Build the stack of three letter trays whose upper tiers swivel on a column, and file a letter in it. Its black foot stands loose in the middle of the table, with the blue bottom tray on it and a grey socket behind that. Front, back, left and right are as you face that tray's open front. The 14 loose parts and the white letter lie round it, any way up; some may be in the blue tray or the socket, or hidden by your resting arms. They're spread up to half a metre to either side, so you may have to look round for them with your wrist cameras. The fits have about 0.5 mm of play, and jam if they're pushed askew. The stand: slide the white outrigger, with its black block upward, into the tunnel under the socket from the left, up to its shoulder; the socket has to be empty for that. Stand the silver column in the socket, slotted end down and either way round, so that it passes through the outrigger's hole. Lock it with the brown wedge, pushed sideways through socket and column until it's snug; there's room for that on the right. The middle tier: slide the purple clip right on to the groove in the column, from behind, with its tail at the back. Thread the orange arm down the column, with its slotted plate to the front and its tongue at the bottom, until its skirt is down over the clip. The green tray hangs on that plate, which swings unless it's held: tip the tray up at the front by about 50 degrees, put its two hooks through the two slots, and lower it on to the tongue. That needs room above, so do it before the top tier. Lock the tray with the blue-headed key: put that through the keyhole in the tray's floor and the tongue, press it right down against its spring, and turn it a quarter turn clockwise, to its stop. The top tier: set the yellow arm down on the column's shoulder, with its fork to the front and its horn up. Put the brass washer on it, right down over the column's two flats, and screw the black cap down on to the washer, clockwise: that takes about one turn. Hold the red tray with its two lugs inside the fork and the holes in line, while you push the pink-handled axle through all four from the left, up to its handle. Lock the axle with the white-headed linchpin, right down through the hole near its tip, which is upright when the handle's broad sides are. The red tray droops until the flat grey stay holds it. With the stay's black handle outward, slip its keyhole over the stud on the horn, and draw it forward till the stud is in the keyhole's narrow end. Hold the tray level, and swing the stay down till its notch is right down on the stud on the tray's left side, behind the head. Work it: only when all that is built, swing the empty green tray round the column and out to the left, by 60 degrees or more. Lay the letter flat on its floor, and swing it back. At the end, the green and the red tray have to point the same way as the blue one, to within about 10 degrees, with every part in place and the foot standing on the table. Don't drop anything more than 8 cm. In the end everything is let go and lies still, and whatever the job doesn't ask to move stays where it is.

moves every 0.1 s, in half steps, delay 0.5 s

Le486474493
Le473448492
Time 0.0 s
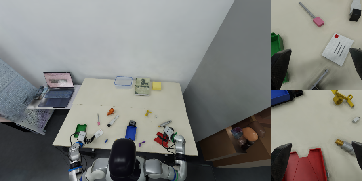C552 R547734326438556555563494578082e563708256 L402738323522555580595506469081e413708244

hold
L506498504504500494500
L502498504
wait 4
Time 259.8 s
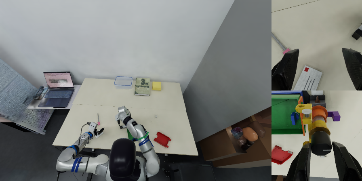C552 R485718345523597508477497597027e500667303 L425727334538557573589500455059e406669266

hold
hold
hold
hold
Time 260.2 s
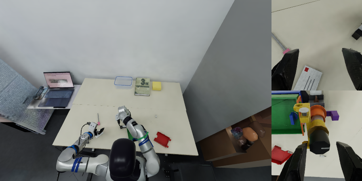C552 R485718345523597509478497597038e500668303 L425727334538557573589500455059e406669266

hold
R500498500500484500500
R500498500500468500500
R500500498500456498500
R496502498500452498500
R496502498500450496500
R496500500500450498500
R496500500500448498500
R496498500500448498500
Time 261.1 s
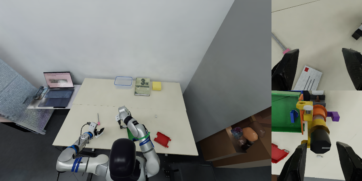C552 R486718345522597509471497596038e501666304 L425727334538557573589500455059e406669266

R496498498500448498500
R496498498502450498500
R496498498502450498500
R496500498500450498500
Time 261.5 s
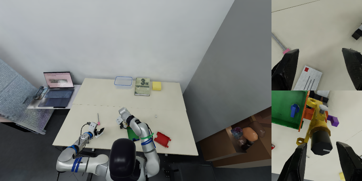C552 R486718345519597515443498582038e506661304 L425727334538557573589500455059e406669266

R496500498500450498500
R498498498500450498500
R498500498500450498500
R498500498500450498500
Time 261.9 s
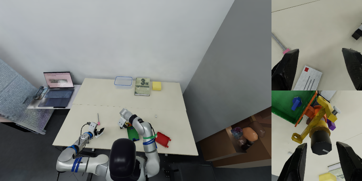C552 R485718345514597520422498562038e510658304 L425727334538557573589500455059e406669266

R496502496500450498500e521508508
R498500498500450500500e521510508
R494496500500450500500
R492494497500448500500
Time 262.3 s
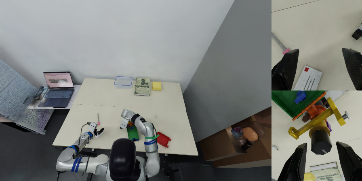C552 R485718345508597524407499538038e513657304 L425727334538557573589500455059e406669266

R494496498500450500500
R494498496500450500500
R494498498500450500500
R496498498500450500500
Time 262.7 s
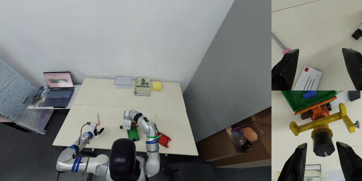C552 R486719345503597525401500514038e516658305 L425727334538557573589500455059e406669266

R496498496500450498500
R498498496500450498500
R498498496500452498500
R498498498500452498500
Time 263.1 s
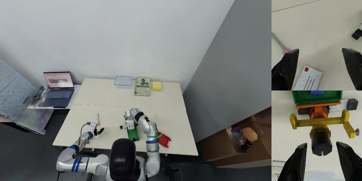C552 R486718345495597525402500481038e517659306 L425727334538557573589500455059e406669266

R498498498500452498500
R500498498500450498500
R500500498500450496500
R500498500502450496500
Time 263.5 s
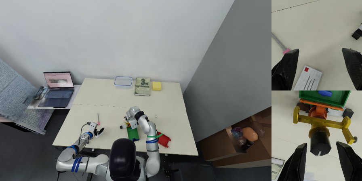C552 R485718345488597522411500454038e516660306 L425727334538557573589500455059e406669266

R498496502502450498500
R500496500502448498500
R500496500502448498500
R500496500502448496500
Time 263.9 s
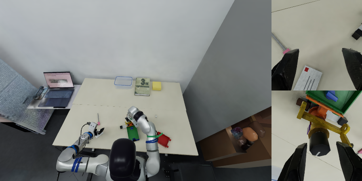C552 R485719344483597517427499431038e516660306 L425727334538557573589500455059e406669266

R498498500502448496500
R500498500502448498500
R498496500502448498500
R500498498502450498500
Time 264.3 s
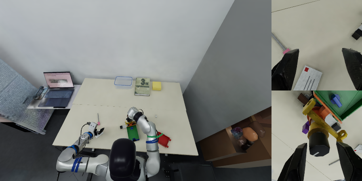C552 R485719344479597511450499414038e516659306 L425727334538557573589500455059e406669266

R500500498502450498500
R500500498502448498500
R500498500502448498500
R500496502502450498500e488506501
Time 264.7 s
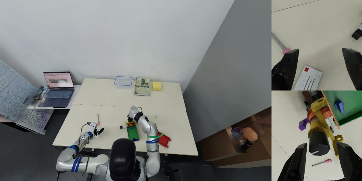C552 R485718345477597505476499403038e517659306 L425727334538557573589500455059e406669266

R500496500500466498500e486500499
R498498498500482500500
R498494500
R496494500
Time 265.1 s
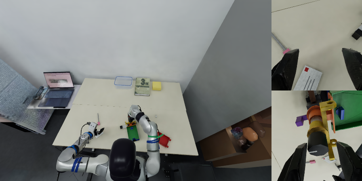C552 R485719344476597499505500400038e518660306 L425727334538557573589500455059e406669266

R496494500
R496494500
R496494500
R496496498
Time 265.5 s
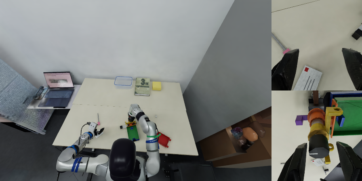C552 R486719345479598495523500403038e517661307 L425727334538557573589500455059e406669266

hold
hold
hold
hold
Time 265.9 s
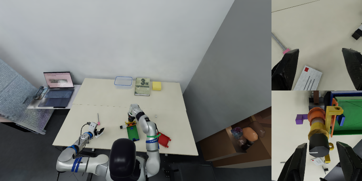C552 R486719345478597495523500403038e517661306 L425727334538557573589500455059e406669266

hold
hold
R500500500500500500462
R502500502500500500462
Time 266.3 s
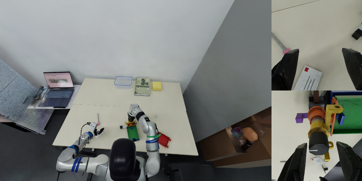C552 R485718345478597495524500403038e517660306 L425727334538557573589500455059e406669266

R502500498498500500475
R502500500498500500475
R500500500500500500475
hold
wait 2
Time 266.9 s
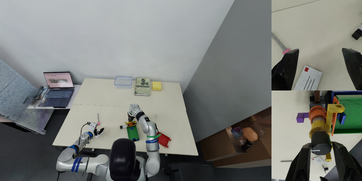C552 R485718345478597496523501403027e517660306 L425727334538557573589500455059e406669266

hold
R500500500500516500490
R500502500500530500490
R500502500500544500490
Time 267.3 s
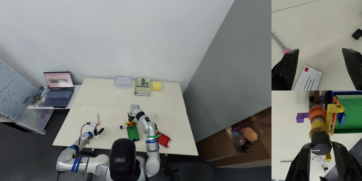C552 R485718345478597495523500403027e517660306 L425727334538557573589500455059e406669266

R500502500500546502490
R500502500498548502490
R500502500498548502490
R500502500498550500490
R500502498500548500490
R500502498500548500490
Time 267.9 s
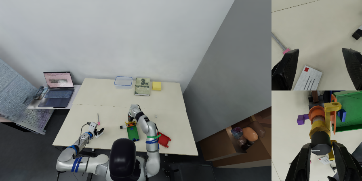C552 R485718345477597499507501400027e516659306 L425727334538557573589500455059e406669266

R500502498500548502490
R500502500498548502490
R500502500498548502490
R500502500500548502490
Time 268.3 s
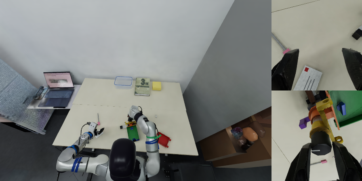C552 R485718345477597506478500402027e515657305 L425727334538557573589500455059e406669266

R500502500500548502490
R498502500498548502490
R498502500498548502490
R498502498498548502490
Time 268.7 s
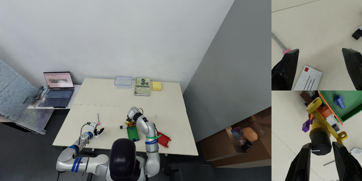C552 R485719345479597512452501412027e514657304 L425727334538557573589500455059e406669266

R498502498498548504490
R498502498498548504490
R498502500498550504490
R498502500498550504490
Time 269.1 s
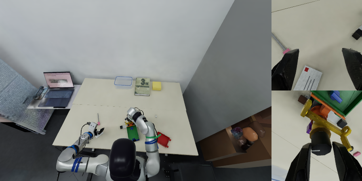C552 R485719345483597518429501429027e514658305 L425727334538557573589500455059e406669266

R498502500498548504490
R498502500500548504490
R498502500500550504490
R498502500500550504490
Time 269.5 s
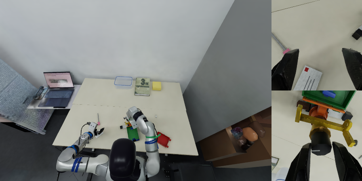C552 R485719345489597522412501452027e514658305 L425727334538557573589500455059e406669266

R500502500498550504490e506502502
R500502500498550502490e504504502
R496500500500548504490
R496502500500548504490
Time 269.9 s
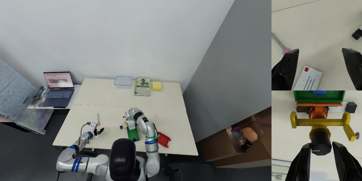C552 R485719345495597525403500478027e514657305 L425727334538557573589500455059e406669266

R498502500500548504490
R498502500500550502490
R498500500500550502490
R498500500500550504490
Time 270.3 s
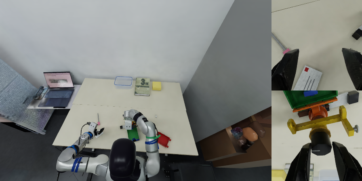C552 R485719345501597526400500506027e514657304 L425727334538557573589500455059e406669266

R500500500498548504490
R500500500500548504490
R500500502500548504490
R502502502500550502490
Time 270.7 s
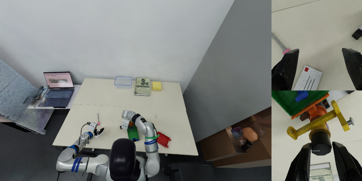C552 R485719345508596525406499534027e513657304 L425727334538557573589500455059e406669266

R500502502500550504490
R500500502500550504490e486524505
R502500502500550504490e486526505
R502500504502550502490
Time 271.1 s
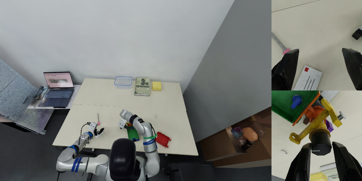C552 R485719345513597523417498556027e510658304 L425727334538557573589500455059e406669266

R500500502502548500490
R502500504500550502490
R504500504500550504490
R504500504500532502490
